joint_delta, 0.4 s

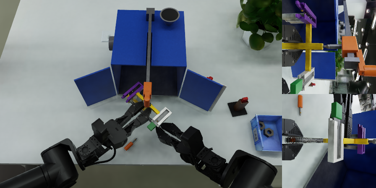R joints -4 -49 31 -130 -43 36 -5, 438 -54 61, 61 59 -53, 71 -71 2, 15. L joints -38 51 -76 -104 47 -17 11, 492 -2 136, 70 -71 -7, -71 -70 -1, 14. Camera 159 4 871, 46 2 -89, 1 -100 -1

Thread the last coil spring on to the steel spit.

R476522513516506513501485 L500500500500500500500486
